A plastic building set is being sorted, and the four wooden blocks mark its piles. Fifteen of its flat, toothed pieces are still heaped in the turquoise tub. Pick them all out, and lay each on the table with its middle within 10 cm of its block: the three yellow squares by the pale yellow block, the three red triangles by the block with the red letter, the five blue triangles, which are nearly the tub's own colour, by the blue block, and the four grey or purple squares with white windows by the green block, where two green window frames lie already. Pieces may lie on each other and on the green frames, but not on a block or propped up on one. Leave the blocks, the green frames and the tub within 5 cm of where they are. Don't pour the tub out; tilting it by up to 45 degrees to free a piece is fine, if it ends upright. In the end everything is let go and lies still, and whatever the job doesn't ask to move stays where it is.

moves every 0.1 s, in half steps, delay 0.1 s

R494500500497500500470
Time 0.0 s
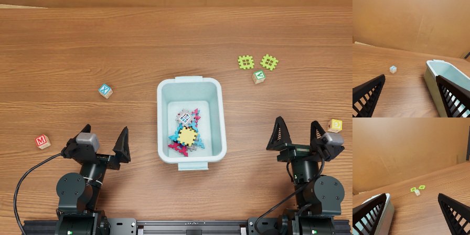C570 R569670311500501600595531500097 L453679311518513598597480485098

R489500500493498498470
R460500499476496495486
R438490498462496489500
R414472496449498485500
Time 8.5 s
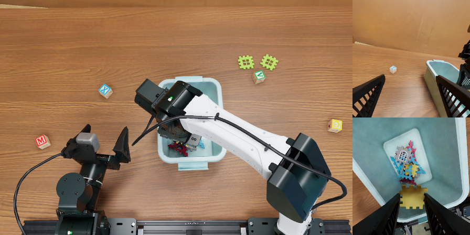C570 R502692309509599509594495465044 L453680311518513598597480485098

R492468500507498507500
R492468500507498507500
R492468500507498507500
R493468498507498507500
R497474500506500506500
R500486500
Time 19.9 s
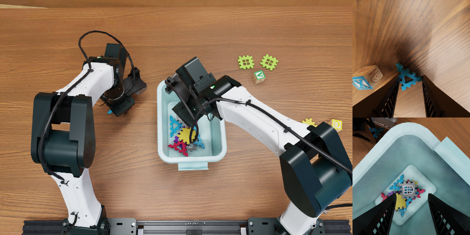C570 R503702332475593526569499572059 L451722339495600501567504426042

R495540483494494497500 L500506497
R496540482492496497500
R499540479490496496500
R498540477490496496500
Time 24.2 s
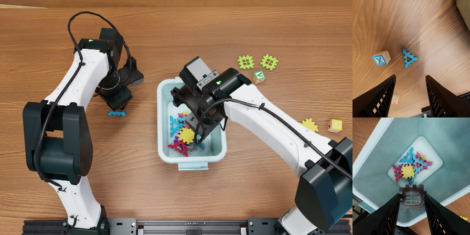C570 R513691315488599505567505574044 L451705338494600496568501427057

R523480481507498496500 L501482510507500499500
R516490485504498496500 L503490506
R512488489
R507482496507500499500
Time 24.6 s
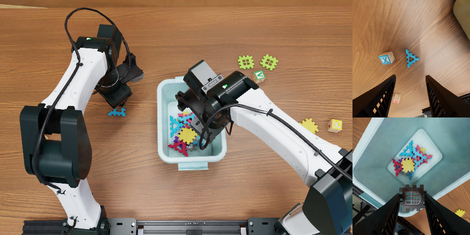C570 R516690312490599504567503574044 L451702339495600500568504427057

R507482496507500499500
R509482495506498497500
R507480496507498499500
R503482497506498500500
R503488497
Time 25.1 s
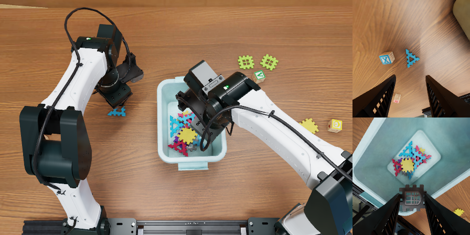C570 R516688312490599507567501575044 L451702339495600500568504427057

R503496497
hold
hold
hold
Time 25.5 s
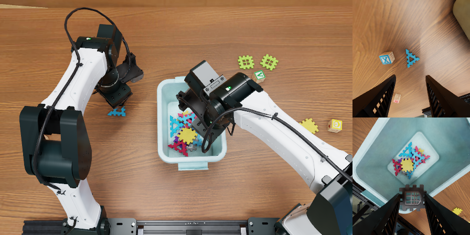C570 R516688312490599508567501575044 L451702339495600500568504427057

hold
R504492504500502500500 L503496497497504500493
R511484509501506501500 L510488496499508499493
R537482536507518504500 L536458494500526494500
R559482562513530507500 L561428494502546490500
R596488586514544509500 L593410497505570482500
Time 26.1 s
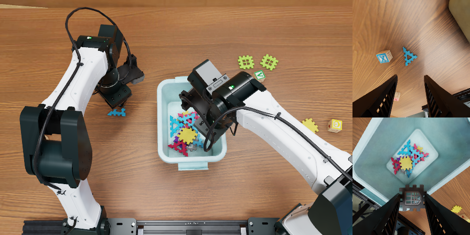C570 R522686314491599509571501570044 L454699336494600496562500422051

R611500599515550507500 L615406496506584475500
R622530605514554509500 L623434487504592472500
R623554603514556509500 L626460485502596470500
R621590595508554509500 L626480479499598473500
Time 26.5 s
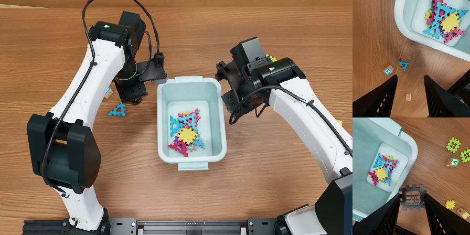C570 R538686330490597522587498549044 L469687336502600499529498404051

R614620588504552510500 L628492478498598472500
R592638564497544508500 L628520478495600474500
R572638544494536508500 L625546475491600476500
R542620524496524507500 L611582469486592480500
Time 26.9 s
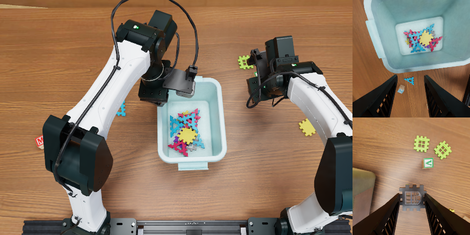C570 R559705347495594533598498522044 L491686332513599495474499403051

R522608512496514507500 L597606466486584480500
R511586500494508506500 L574608474488564484500
R509572497493506504500 L549610470486548488500
R504550496494506506500 L530590480489530491500
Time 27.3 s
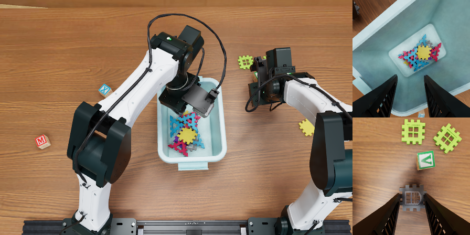C570 R561718348495594533598499518044 L504699330518598489443501418051

R504536499496506504500 L517570483489518494500
R504528499496506504500 L513548488490512496500
R504526502496504504500 L513538488492508497500
R504526502496504504500 L512534486492506497500
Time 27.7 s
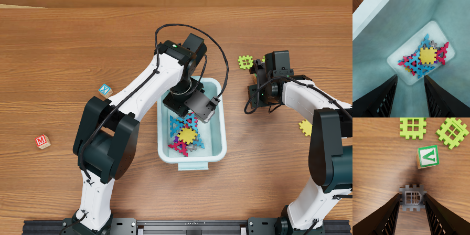C570 R561719348495594533599499517044 L505704331519597489438503421051

R504524502496504504500 L509534483489506497500
R504522502496504504500 L508532482487506498500
R504522502496504504500 L508532482487506498500
R504516502 L506532483489506500500
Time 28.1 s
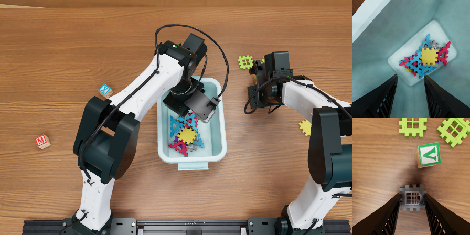C570 R561721348495595531599500517044 L505704331520597489438503422051

R501506504 L506526486490504498500
R500500506 L504514490496504498500
R498500504 L503504494
hold
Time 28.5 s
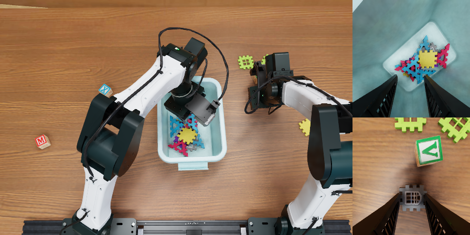C570 R561722347494595531599501515044 L506708329520597484436500423051

hold
hold
hold
R500500503501500501516 L497510506494488497500
R500500503501500501516 L494522511489476494500
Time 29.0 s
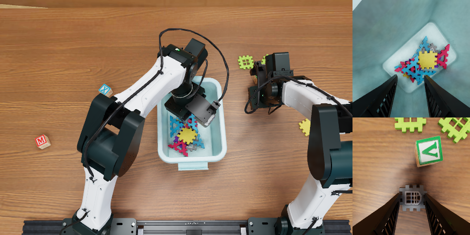C570 R561723348494595531599501515047 L506708329520597484436500423051

R500500500500500500510 L494538508489476494500
L491550505490480498500
L496544496491490503500
L504532490494496503500
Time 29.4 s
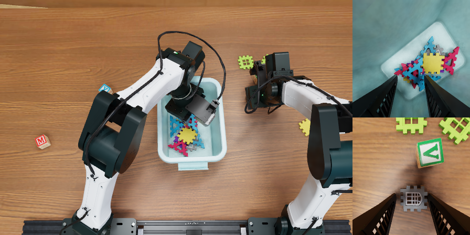C570 R561723348493595531599502515059 L507715329524595482441500419051

L504518493
L502508496497494500500
L500506497496494501500
L500504497496494501500
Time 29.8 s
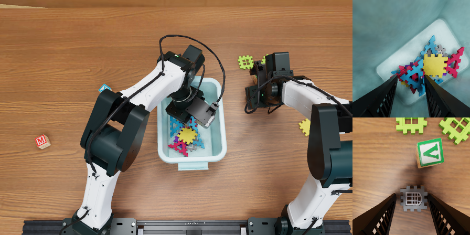C570 R561723348493595531599502515059 L507716329524595482441500420051

L500504500499494501500
L500504500499494501500
hold
hold
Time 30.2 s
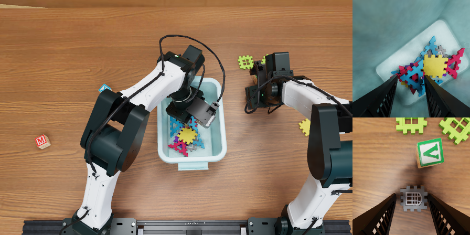C570 R561723348493595531599502515059 L507716329524595482442499418051

hold
R501484510503500500500 L500502500499500501485
R500466520506500500500 L500500500500500500485
R498438518507500499500 L506486506503502497493
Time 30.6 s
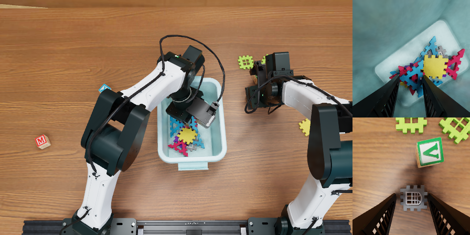C570 R561722348493595530599502515059 L507717329524595481443498418042

R497414517508500500500 L511474512506500497495
R498392513508500500500 L511470512506500497495
R497372517514498500500 L514464512507500496495
R497388520517498500500 L514438506506502497505
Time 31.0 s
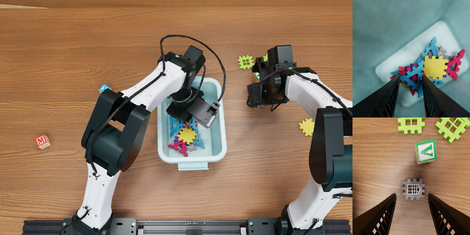C570 R561715346494597525599503515059 L508717329524595481443498418042

R497414514514498500500 L516412499506500497500
R500446508510498499500 L513380507510500496500
R500462508508498500500 L504354513513500493500
R498464513511500500500 L474344528521500499500
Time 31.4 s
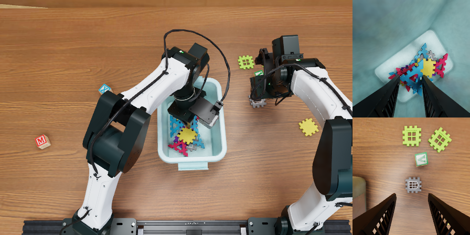C570 R561706347494596526599502515059 L508707325520595475443491418042

R498462513511500500500 L447350537528500504500
R498464513511498500500 L424386542531502512500
R498462513511498500500 L408418546531502518500
R497466511511498500500 L423450538525504515500
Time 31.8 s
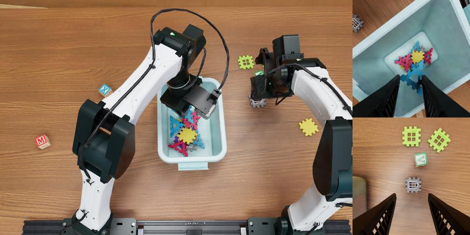C570 R561705347494596528599502515059 L500692328516597482445493417042

R498478507507498499500 L444466528524506510500
R497492503 L466468519518508505500
L474466511516506502500
L480466511514504500500
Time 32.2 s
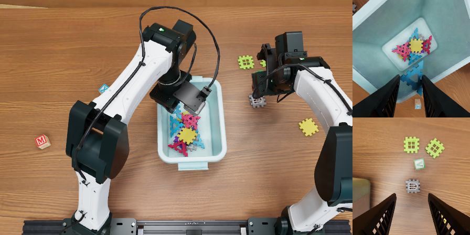C570 R561702348493595531599502515059 L495692330511598485444494418042

L481466509514504500500
L483466511514504500500
L483466511513504499500
L487472510511502500500
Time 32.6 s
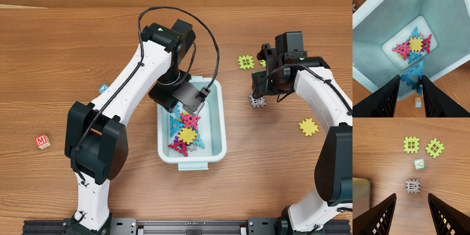C570 R561702348494595531599502515059 L494691330511599487443495418042

L491484505506502500500
L497494503
hold
hold
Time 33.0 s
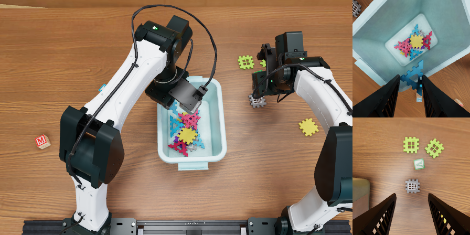C570 R561701348494595532599501515059 L493688331511599490442498419041

hold
hold
hold
hold
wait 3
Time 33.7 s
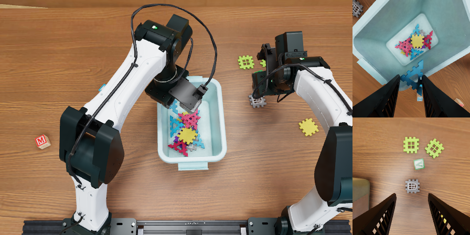C570 R561701348494595532599501515059 L493687332511599491442499419041

L500504500
L499504499
R496494496 L492494500499498499500
R489486491497500500500 L484486501499496499500
R457458475492500500500 L447470511497486494500
R423428463489500497500 L416456519496480490500
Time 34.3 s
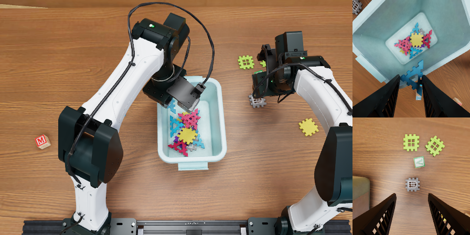C570 R561701346494596528599501515059 L490686332511599490444498417041

R385412452489500497500 L380490528498472483500
R371406446492504497500 L365528532499468479500
R367428439490508496511 L365574521496470479500
R366452434487510495511 L375606514492474480500
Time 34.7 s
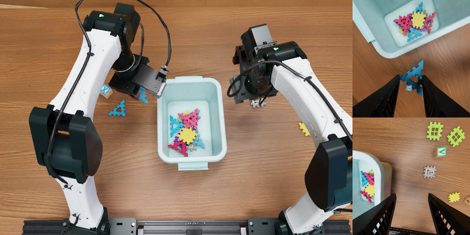C570 R542690336497599514598500522062 L468688339518598492462499407041

R367478433483512494505 L412618504493484481500
R367502433480512494500 L444626496492492483500
R381534436479514492500 L479628484488498487500
R394552441480514494500 L502620479488502490500
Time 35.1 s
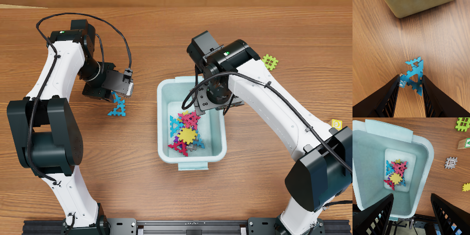C570 R516685323501600504597498524070 L449707343526596496475502403041

R432580452483514494500 L512594478490504493500
R461604457483512494500 L512574478490502493500
R487608469486510494500 L512550478492502494500
R501608472486508494500 L512536480492502494500
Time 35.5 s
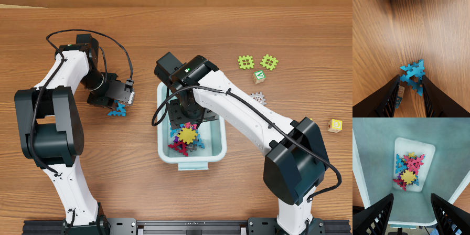C570 R507696318503600499598497521070 L449717343527596494475502403041

R502584479492506497500 L510528482492502494500
R500562483493504498500 L510524482494502494500
R499540484494504500500 L510522482494502494500
R498530486 L510520482494502494500
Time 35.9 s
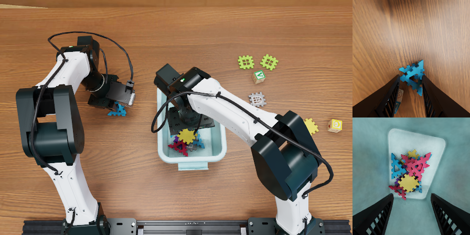C570 R506706318503600498598497519070 L449719342527596494474501403041

R500526483493502498500 L510520482494502494500
R500526483493502498500 L509516486496500496500
R500524483493502498500 L506512492
R500522483493502498500 L503506494
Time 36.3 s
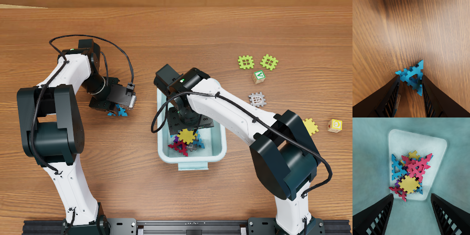C570 R506707318503600498598497519070 L450721341529595492474500403041

R502522484493502498500 L501504499
R502522484494502500500
R502520484
R502514487
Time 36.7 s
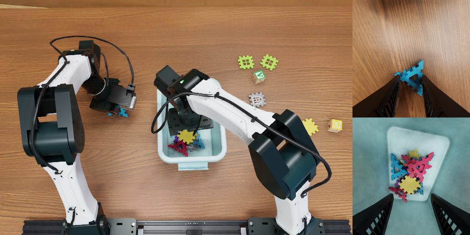C570 R506709317504600496598497518070 L451721340530595492474500403041

R499506493
hold
hold
hold
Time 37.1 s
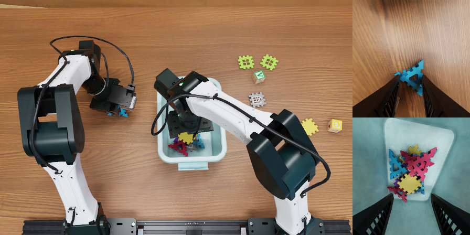C570 R506710316504600495598497518070 L451721340530595492474500403041

hold
hold
R494510503501500501500 L500500500499500501516
R489522505503500506500 L500500500499500501516
R491532503 L500500500500500500509
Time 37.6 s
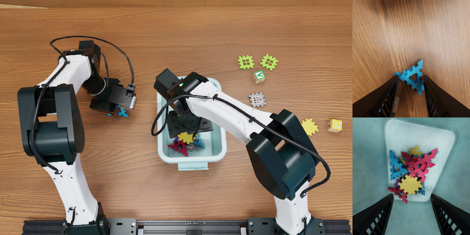C570 R504711317501600497598499518070 L451722340530595491474499403056

R499538496
R503536494
R502532496
R501524499
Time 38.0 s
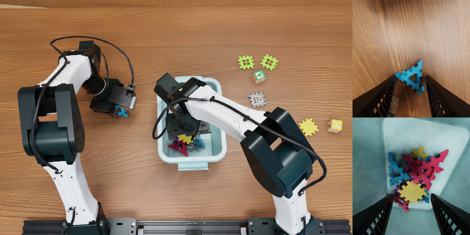C570 R504716317501600497598500518070 L451722340530595491474499403056

R501516499
R501510499
R501506499
hold
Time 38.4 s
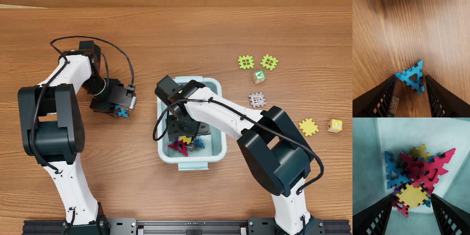C570 R504718317501600497598500518070 L451722340530595491474499403056

hold
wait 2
R500502500500500500486 L500484511503500500500
R500502500500500500486 L500470520506500500500
R496488507501500501493 L500442520507500502500
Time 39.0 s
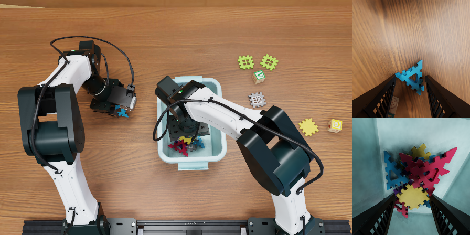C570 R504719317501600496598500518062 L451721340530595491474499403056

R490476512504500504494 L498418516506500500500
R491468514504500504494 L497396511506500500500
R491462514504500504494 L498380516511500500500
R495430515506500503504 L500396517514500500500
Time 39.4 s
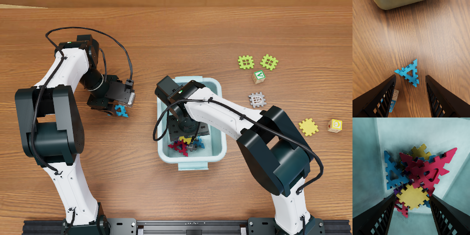C570 R504718317501600496598500518062 L451711339530595487474494404056

R500400514507500504500 L500420514513500502500
R500366506513500507500 L501450510508500500500
R500340497521500510500 L500466508508500500500
R503342477532498514500 L498470510508500500500
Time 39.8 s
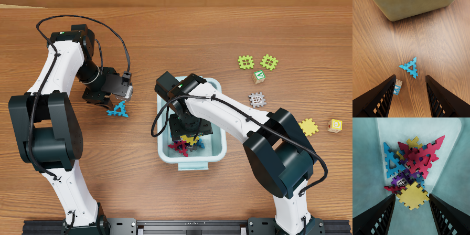C570 R507706313505600492598497518062 L450705339530595488474496404056

R507362458541498514500 L498470510508500500500
R515404458532500508500 L500470511508500500500
R519442474523504503500 L500470511508500500500
R520472495514506498500 L500472508508500500500
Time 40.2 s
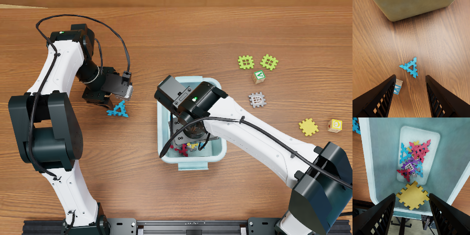C570 R507690306497600507598501520062 L450704340530595489474497403056

R516484502510504496500 L500480506
R511480506510502499500 L500490503
R508478506508502500500
R508478506508502500500
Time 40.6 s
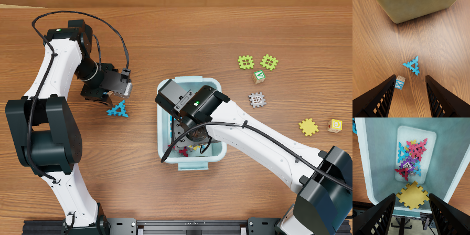C570 R508690306499600508598499519062 L450701341529595492474500403056

R508478506508502500500
R507478504507502502500
R504482502
R503490500
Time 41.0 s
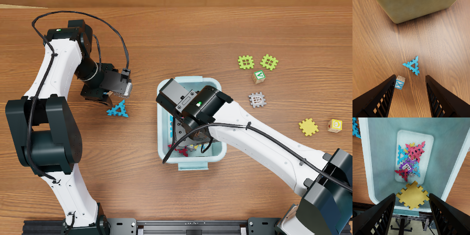C570 R508688307498599512598499518062 L450701341529595492474500403056

hold
hold
hold
R507500502500498500500 L506492497499496501494
R514500503500496500500 L511482497498492504494
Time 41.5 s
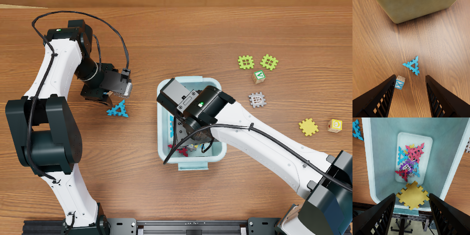C570 R508688307498599512598499518062 L450701341529595492474500403054

R551500510500488500500 L531452495495470513500
R586502515499480499500 L552422494495452521500
R622502524497470500500 L574416493499428528500
R637502527497460503500 L579426493503410533500
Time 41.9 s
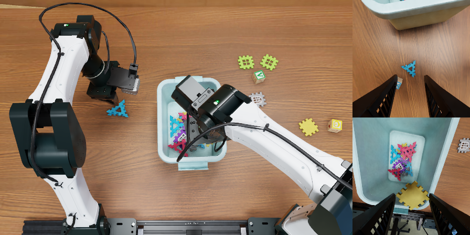C570 R521687308500599512598498521062 L459691339525597493489496401051

R642504528497450503500 L577466482501396533500
R641504526498444504500 L571498476499388531500
R639506525498440504500 L568514476505382526500
R637508525497438506500 L566518476511380520500
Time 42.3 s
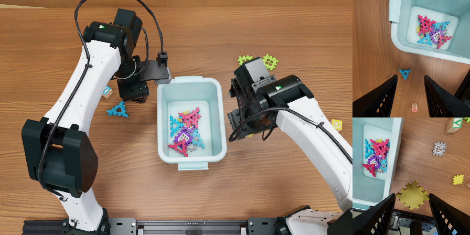C570 R546686313499599511595498532062 L474686336515599502527498404051

R637524525497436506500 L567514480517378512500
R637540525497434506500 L567510483521376505500
R635576526494434506500 L567518486526376495500
R635606529493434507500 L565528487529376489500
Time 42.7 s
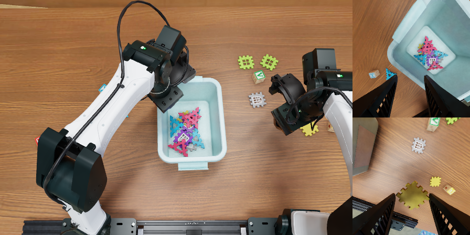C570 R572689318497599511586497550062 L490687332508598516571506430051

R620624521494438508500 L556558486527382482500
R606630515494442508500 L550582488526386478500
R571618507496452510500 L527596488519406482500
R542606504497462511500 L512598492514424486500
